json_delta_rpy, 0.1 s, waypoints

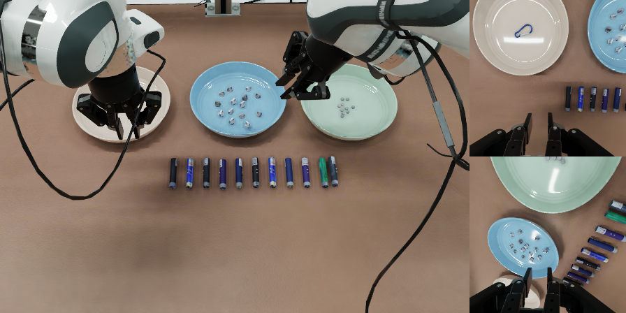R 621 -110 133, 11 46 -88, -93 -26 -25, 25. L 526 167 134, 0 -2 -100, 2 -100 2, 25. Camera -8 -2 854, 55 -1 -83, -1 -100 1

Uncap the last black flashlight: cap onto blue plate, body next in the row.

{"right": {"position": {"x": -51.7, "y": -61.1, "z": 15.8}, "rotation": {"roll": -5.5, "pitch": 2.3, "yaw": -0.6}, "grip": 0.29}, "left": {"position": {"x": -20.0, "y": 67.8, "z": 17.3}, "rotation": {"roll": 0.7, "pitch": -0.1, "yaw": -1.6}, "grip": 0.30}}
